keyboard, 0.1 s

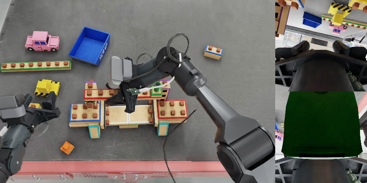R -54 669 345, -70 71 -4, 5 -1 -100, 31. L -258 679 331, 9 39 92, -97 23 0, 54. Camera 840, 3 88 47, 100 -3 0

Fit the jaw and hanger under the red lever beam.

R> x31 L> a7 f4 w5 k1 j2
